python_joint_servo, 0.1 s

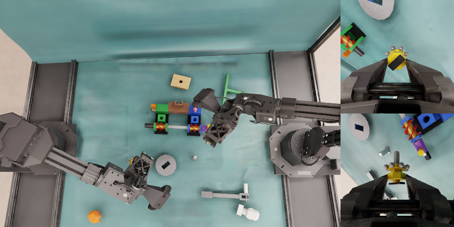R joints -15 -7 33 23 57 13, 24 -142 138, -26 23 -94, 73 -59 -35, 34. L joints -25 14 14 22 79 2, -73 126 99, 43 8 -90, -75 59 -30, 34. Camera -159 -6 1039, 28 2 -96, 1 -100 -1
right.servo_j([-0.265, -0.127, 0.570, 0.394, 0.998, 0.223])
right.gripper.move(0.034)
left.servo_j([-0.434, 0.252, 0.241, 0.384, 1.376, 0.040])
left.gripper.move(0.034)

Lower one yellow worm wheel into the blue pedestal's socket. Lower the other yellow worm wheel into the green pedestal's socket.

right.servo_j([-0.392, -0.051, 0.494, 0.544, 1.065, 0.575])
right.gripper.move(0.012)
left.servo_j([-0.210, 0.207, 0.170, 0.304, 1.300, -0.196])
left.gripper.move(0.012)
